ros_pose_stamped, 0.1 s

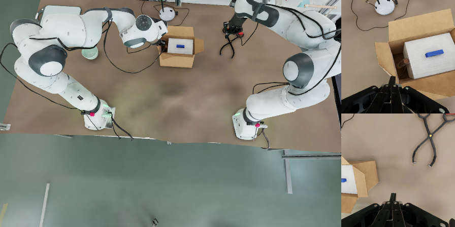R 456 -322 280, -9 20 -97, -3 -98 -20, 0. L 394 113 243, 38 -9 -92, -23 -97 0, 0. Camera -317 -10 1201, 26 1 -97, 6 -100 1
right_pose: {position: {x: 0.4558, y: -0.3220, z: 0.2796}, orientation: {x: -0.994, y: 0.009, z: 0.046, w: 0.103}}
right_gripper: {position: 0.0000}
left_pose: {position: {x: 0.3943, y: 0.1129, z: 0.2431}, orientation: {x: 0.973, y: -0.116, z: 0.200, w: 0.024}}
left_gripper: {position: 0.0001}

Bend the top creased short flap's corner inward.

right_pose: {position: {x: 0.4551, y: -0.3095, z: 0.2653}, orientation: {x: -0.981, y: 0.133, z: 0.068, w: 0.126}}
right_gripper: {position: 0.0004}
left_pose: {position: {x: 0.3886, y: 0.1007, z: 0.2527}, orientation: {x: 0.976, y: -0.104, z: 0.191, w: 0.020}}
left_gripper: {position: 0.0000}
